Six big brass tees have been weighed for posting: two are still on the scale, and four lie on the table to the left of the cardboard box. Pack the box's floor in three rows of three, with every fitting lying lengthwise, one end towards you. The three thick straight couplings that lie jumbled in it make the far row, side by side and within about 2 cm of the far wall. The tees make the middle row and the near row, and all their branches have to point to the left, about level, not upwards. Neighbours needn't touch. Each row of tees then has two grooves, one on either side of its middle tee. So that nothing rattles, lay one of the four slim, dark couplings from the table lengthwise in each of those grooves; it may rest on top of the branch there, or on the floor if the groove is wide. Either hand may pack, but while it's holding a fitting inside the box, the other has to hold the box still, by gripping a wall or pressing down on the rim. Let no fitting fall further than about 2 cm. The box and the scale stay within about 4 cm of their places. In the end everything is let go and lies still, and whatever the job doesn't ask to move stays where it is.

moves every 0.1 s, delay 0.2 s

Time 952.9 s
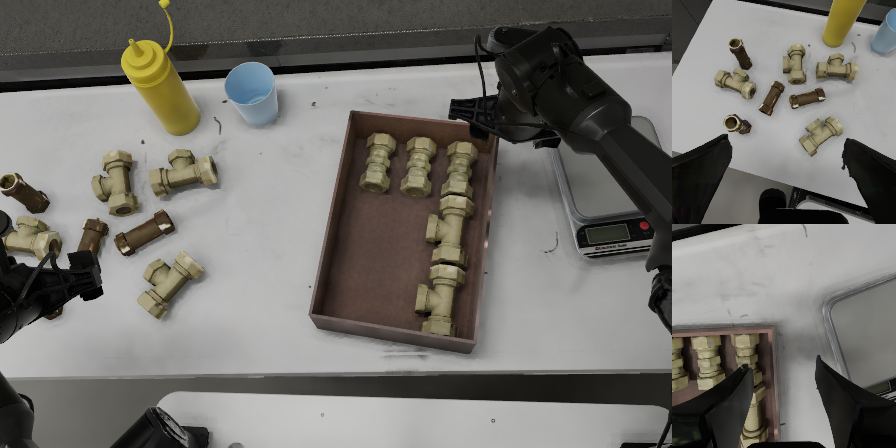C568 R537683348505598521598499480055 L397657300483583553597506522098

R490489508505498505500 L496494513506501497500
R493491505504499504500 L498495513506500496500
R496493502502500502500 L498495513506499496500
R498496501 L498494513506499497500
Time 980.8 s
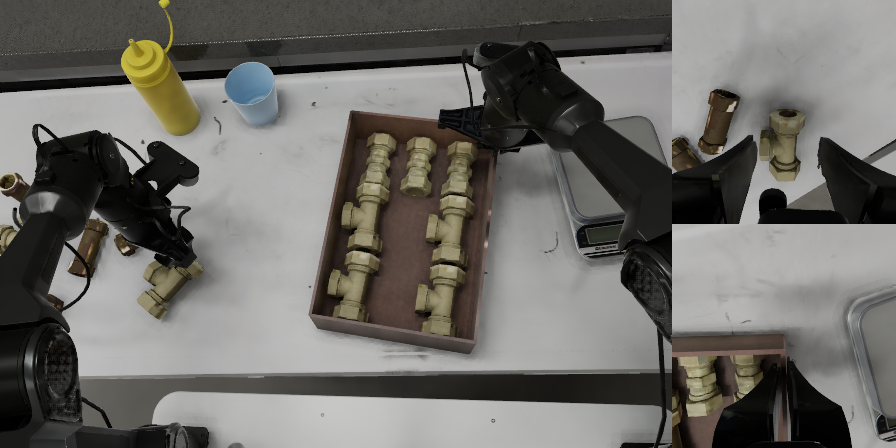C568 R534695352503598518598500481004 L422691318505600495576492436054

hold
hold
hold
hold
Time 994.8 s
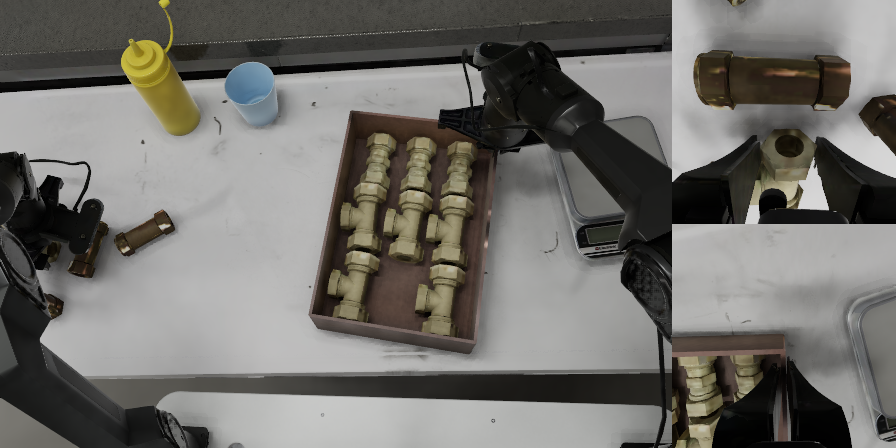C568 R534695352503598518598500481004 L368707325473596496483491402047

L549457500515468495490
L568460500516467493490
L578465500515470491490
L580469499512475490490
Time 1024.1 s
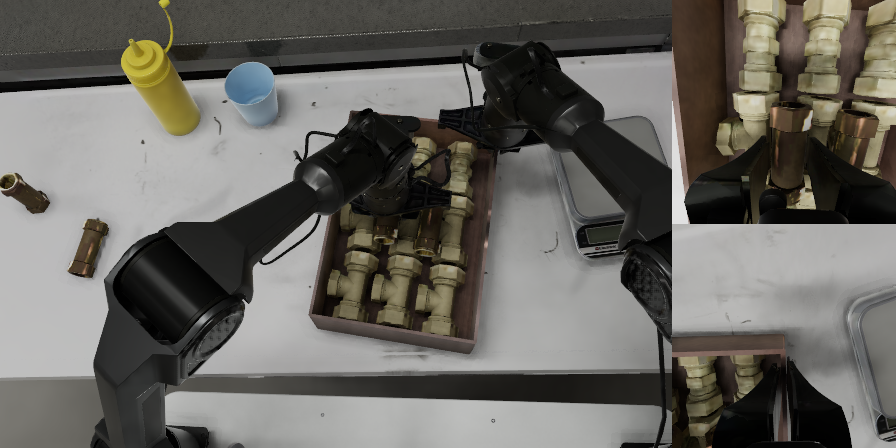C568 R534695352503598518598500481004 L495698331503599510599499484031

L498507497
L498505497
L499503498
L499503498
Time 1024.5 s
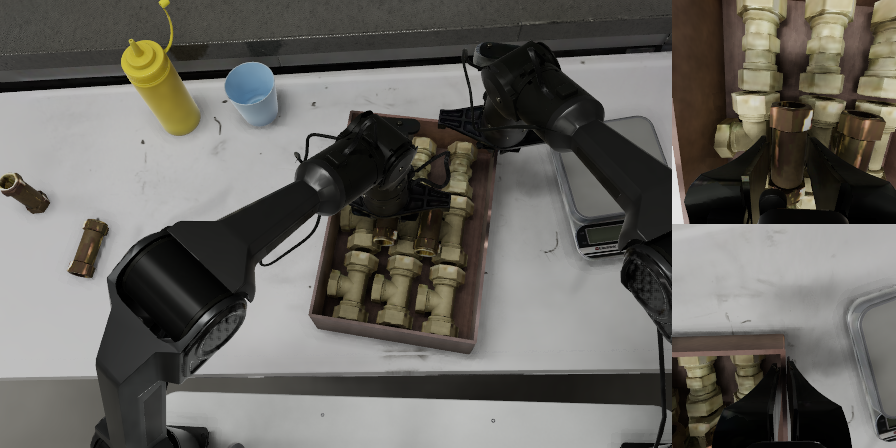C568 R534695352503598518598500481004 L495699330502599510599499484031

L499503498
L499503498
L499503498
L499502498
L499502498
L499502498
L499502498
L499502499
L499502499
L499502499
L499502499
L499502499
L499502499
L499502499
L499501499
L499502499500500501514
L499501499500500501506
L499501499
L499502499
hold
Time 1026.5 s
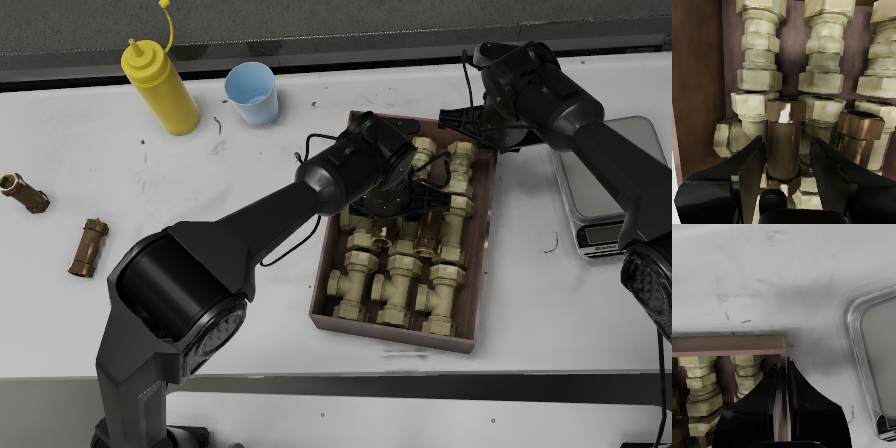C568 R534695352503598518598500481004 L495699330502599510599499484038

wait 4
L498484498500501500500
L497467497501503500500
L480457496502507500500
L466448498504511498500
L446454501504512498500
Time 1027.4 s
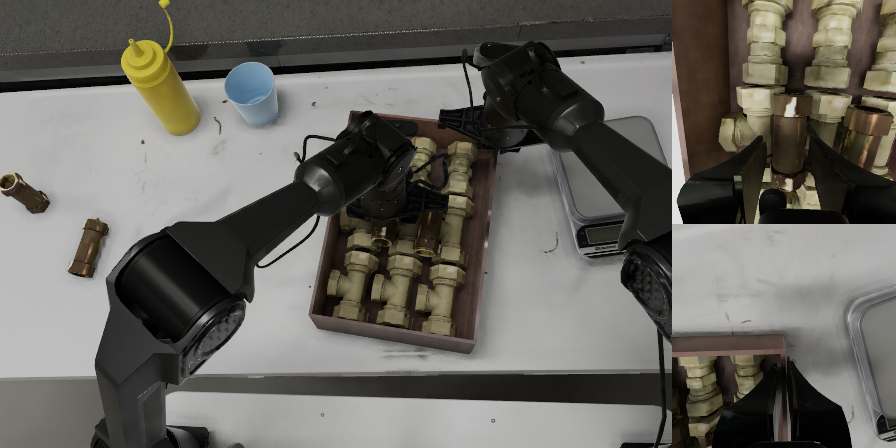C568 R534695352503598518598500481004 L492696328499600507598502482037

L432465500502510500500
L425477498500507501500
L424483496500504501500
L424488496499502501500
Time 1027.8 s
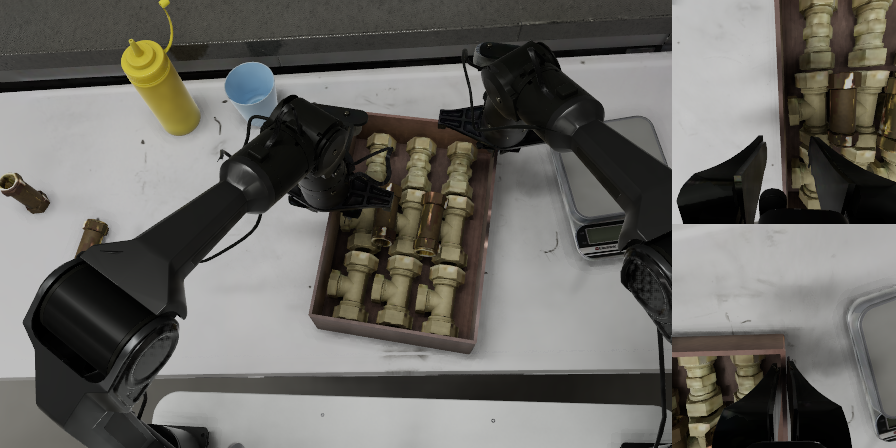C568 R534695352503598518598500481004 L474687328499600508596503473037

L425492497499500500500
L424495497500498500500
L424497497500496499500
L424499498501495499500
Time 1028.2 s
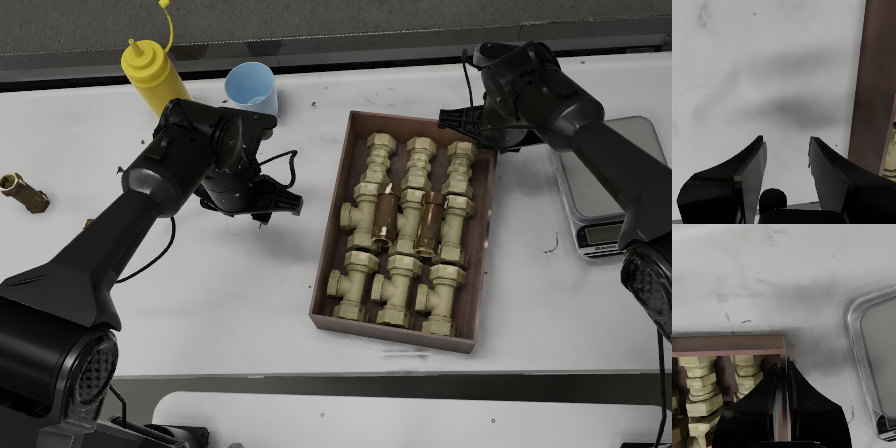C568 R534695352503598518598500481004 L446686326497600504596504474037

L424500499501494499500
L424502500502495499500
L423503501502495499500
L424506501502497499500
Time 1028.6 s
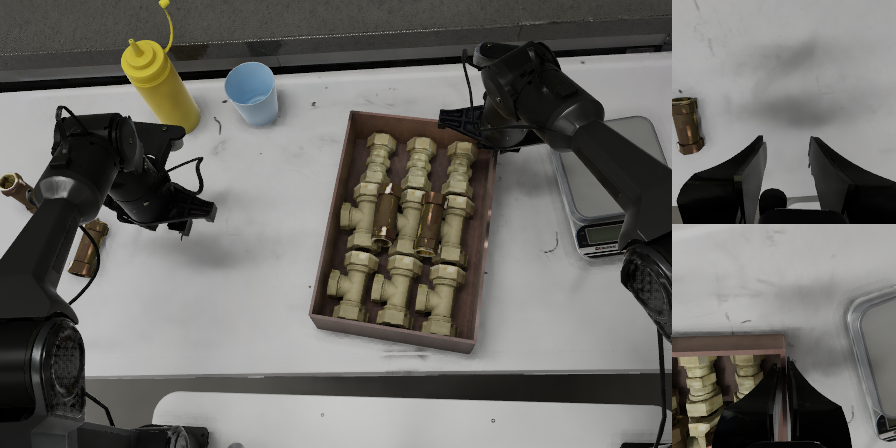C568 R534695352503598518598500481004 L420688324497600500598503482037

L425506503
L435504506503505499500
L443502507503509499500
L465498508503508500500
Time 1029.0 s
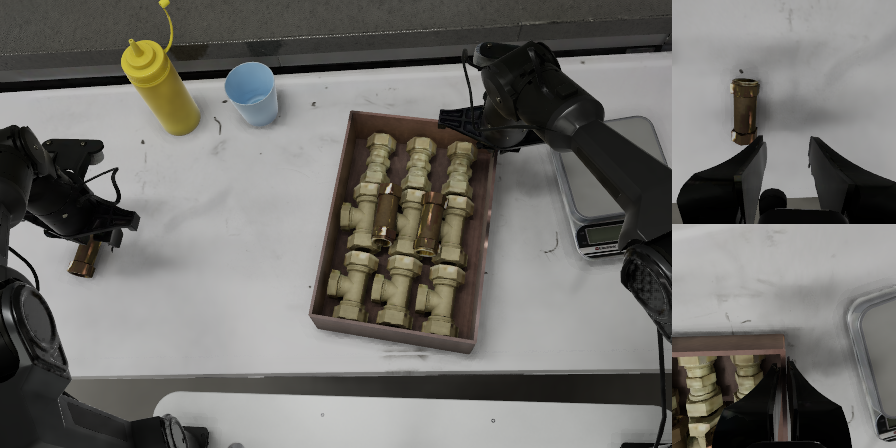C568 R534695352503598518598500481004 L392692321499600497599501487037

L483495509503505500500
L494492510504502501500
L496492511504501501500
L497492511504501501500
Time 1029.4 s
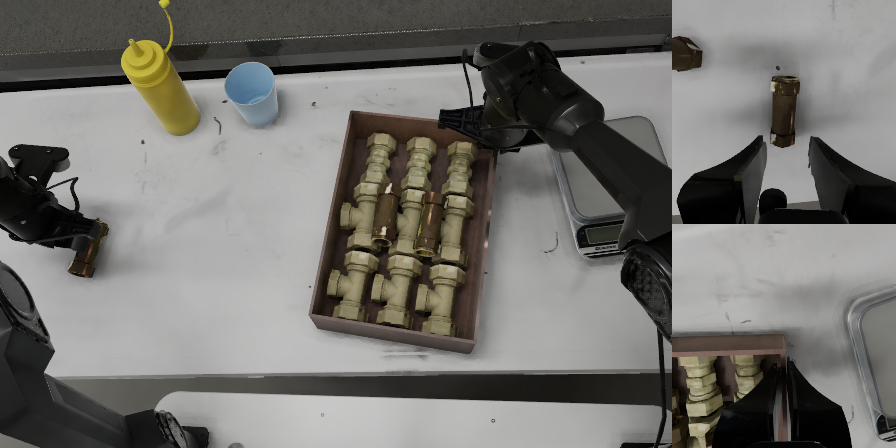C568 R534695352503598518598500481004 L384694321500600497598500481037

L497492510504501501500
L498493508503501500500
L499495506
L500497503
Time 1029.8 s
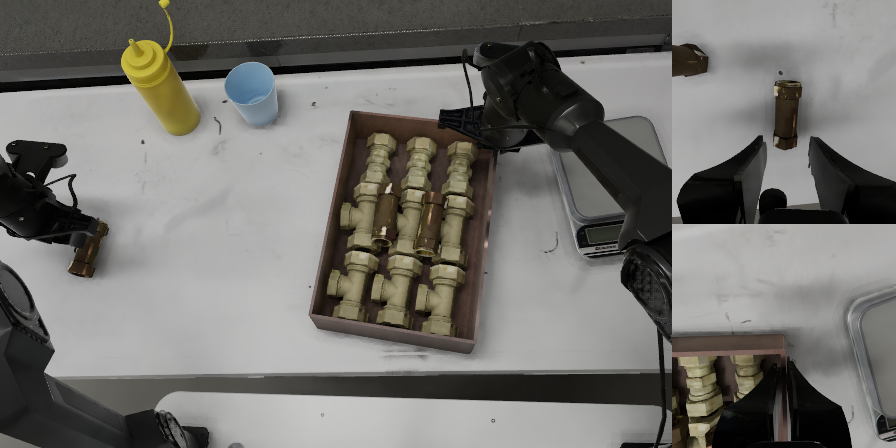C568 R534695352503598518598500481004 L383693323499600499598501480037

hold
hold
hold
L501522500499500500511
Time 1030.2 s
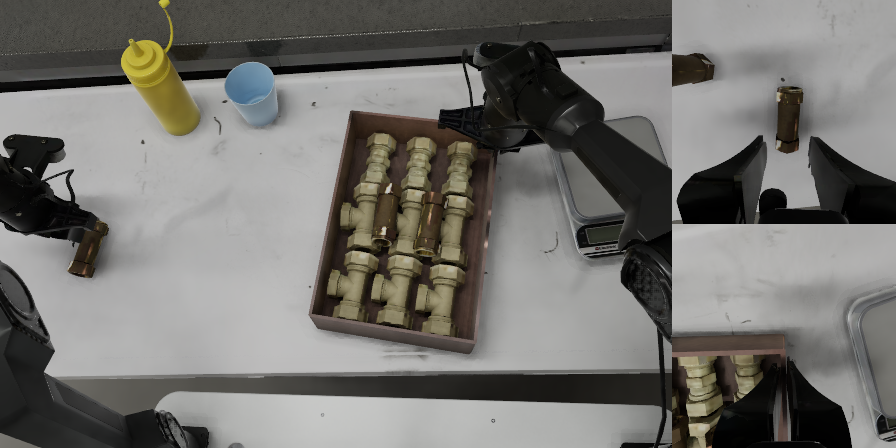C568 R534695352503598518598500481004 L383692324499600501598501480037

L502543501500500500511
L502550501500500500506
L502547502
L501527503
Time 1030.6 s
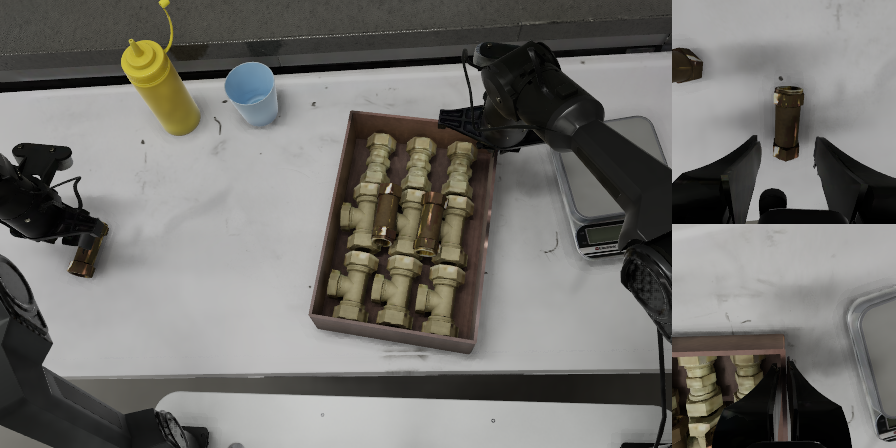C568 R534695352503598518598500481004 L383699324500600499598500480047

L501513502
L501504502
L501503501
L502503500
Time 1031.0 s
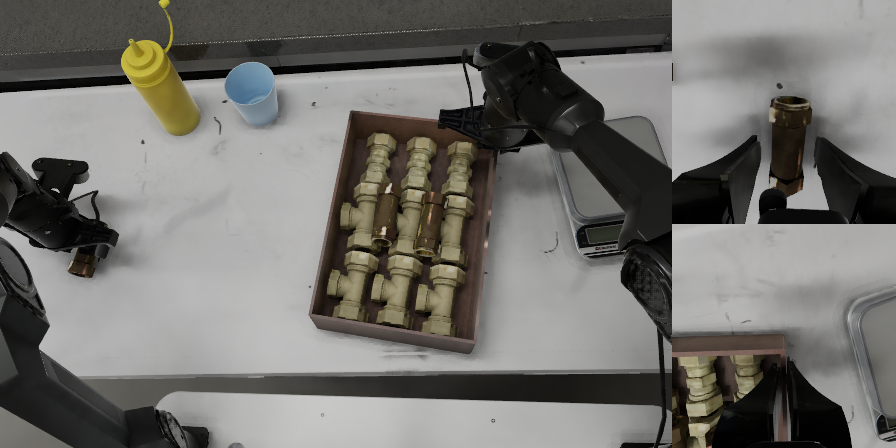C568 R534695352503598518598500481004 L384708324500600500598500481047

L501503500
L501502500
hold
hold
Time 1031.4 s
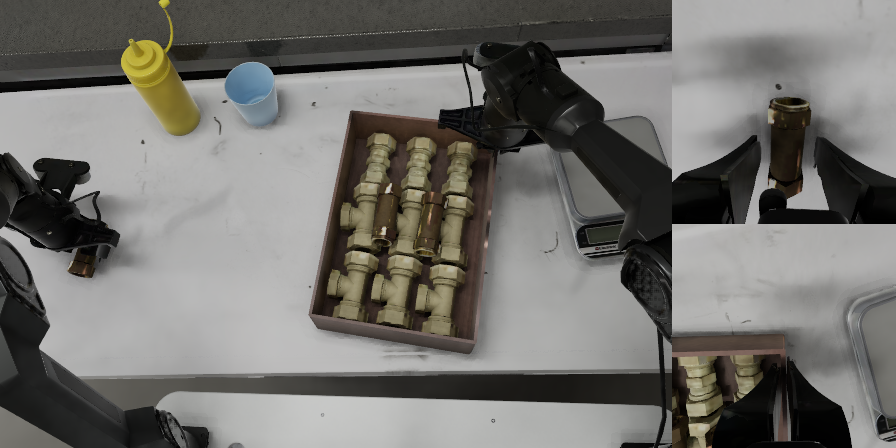C568 R534695352503598518598500481004 L384708324500600500598500480047

hold
hold
L500500500500500500460
L500500500500500500460
L500500500500500500468
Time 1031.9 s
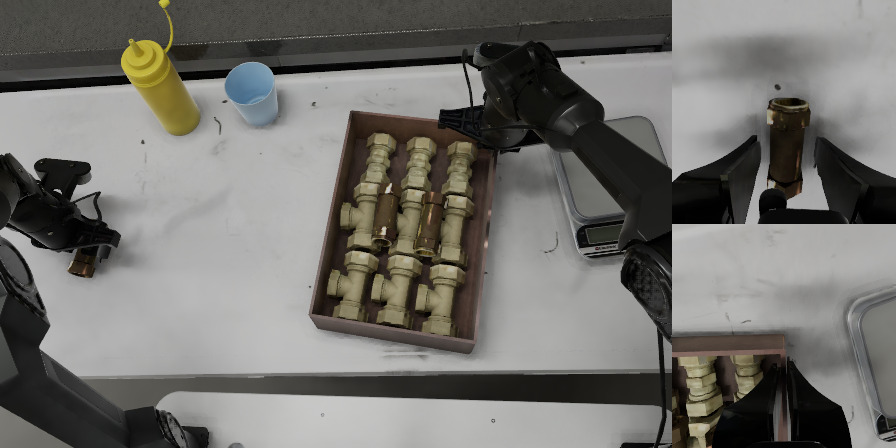C568 R534695352503598518598500481004 L384708324500600500598500480040

L500500500500500500470
L500500499500500500470
L500500500500500500470
hold
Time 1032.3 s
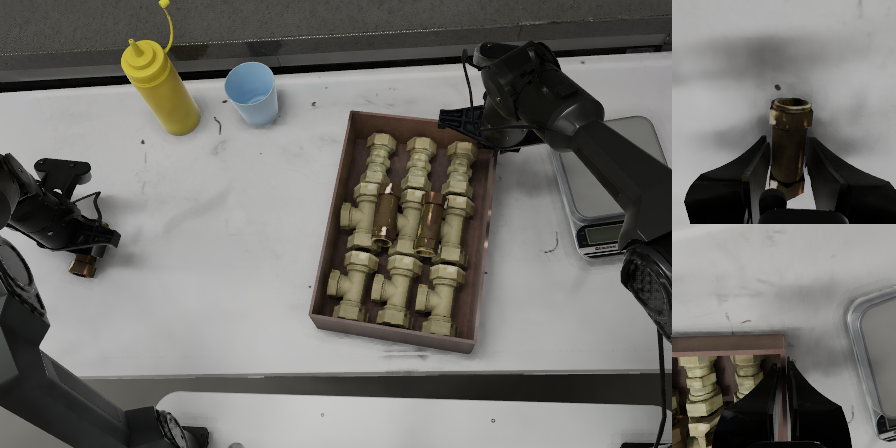C568 R534695352503598518598500481004 L384708324500600500598500480031

hold
L505487499500497500490
L509473498500494500490
L534466495501491500490
L557464491501490500490
L575470489501494500490
L581475487501497499490
L583478486501501499490
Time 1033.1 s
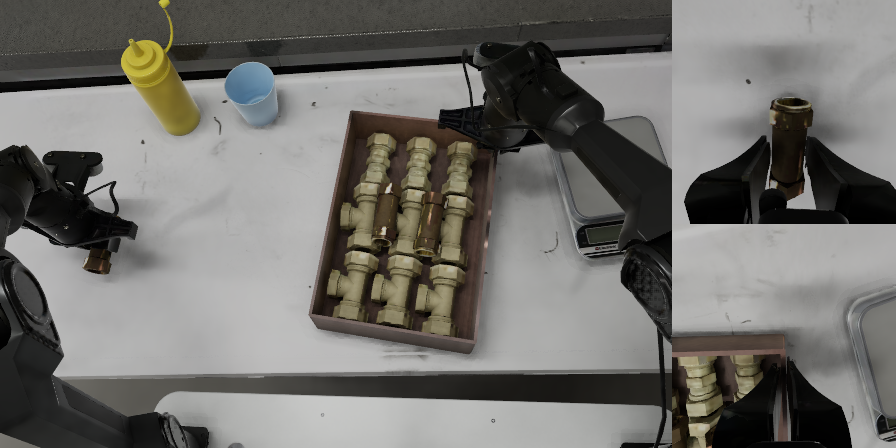C568 R534695352503598518598500481004 L396700323499600501599501487031

L583479486501504499490
L583481486500507499490
L583482486500508499490
L583484486500509499490
